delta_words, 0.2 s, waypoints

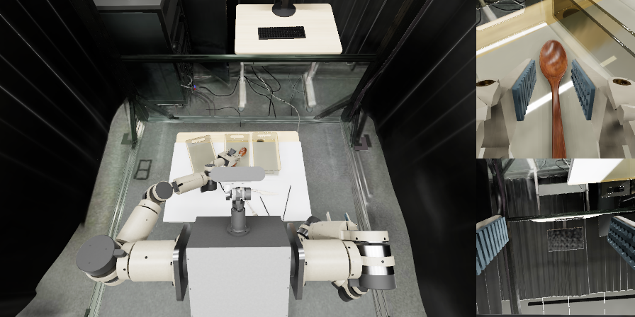R 443 1113 324, 0 28 96, -100 -8 3, 76. L -17 1224 710, 40 67 62, 84 0 -54, 31. Camera 1303, -1 87 48, 100 1 0

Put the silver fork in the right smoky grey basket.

L right 2 up 9 near 1 tipaway 0 open 1
